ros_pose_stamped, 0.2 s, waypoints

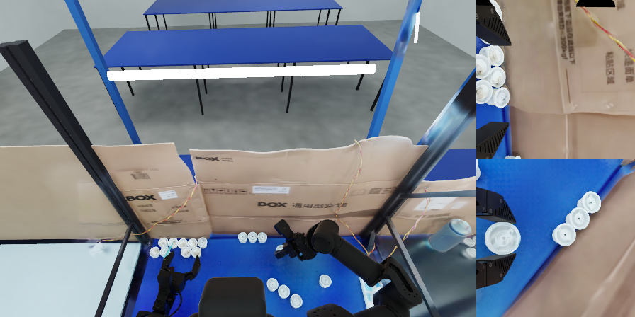R 393 -216 74, 28 24 -93, 64 -77 0, 48. L 374 227 123, 95 -16 -26, -16 -99 -1, 108. Camera -55 -34 1188, 69 1 -72, -1 -100 -3
right_pose: {position: {x: 0.3934, y: -0.2159, z: 0.0745}, orientation: {x: -0.923, y: -0.335, z: -0.176, w: 0.065}}
right_gripper: {position: 0.0480}
left_pose: {position: {x: 0.3740, y: 0.2265, z: 0.1225}, orientation: {x: 0.792, y: -0.068, z: 0.604, w: 0.047}}
left_gripper: {position: 0.1078}

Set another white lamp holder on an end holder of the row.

right_pose: {position: {x: 0.3615, y: -0.2035, z: 0.0806}, orientation: {x: -0.923, y: -0.336, z: -0.175, w: 0.065}}
right_gripper: {position: 0.0305}
